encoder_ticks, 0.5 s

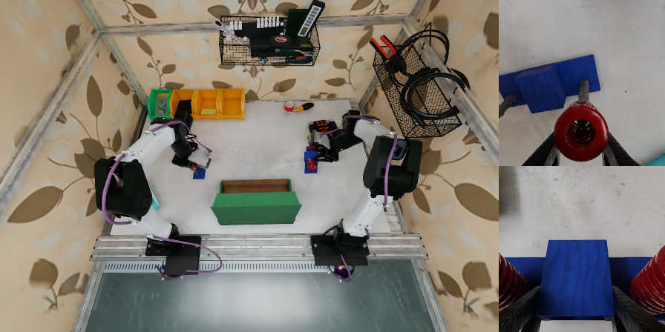R joints -8 109 75 -57 -35 -86, 352 -258 85, 8 57 -82, 98 -19 -4, 44. L joints -9 96 73 -64 0 97, 305 257 115, 5 0 -100, -96 27 -5, 28. Camera -114 -4 840, 49 3 -87, 0 -100 -4
1957,3286,2905,1405,1653,1067,44,1942,3143,2877,1320,2052,3151,28

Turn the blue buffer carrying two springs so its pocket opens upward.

2150,3288,3033,1203,2197,1190,0,1942,3143,2877,1320,2052,3151,0
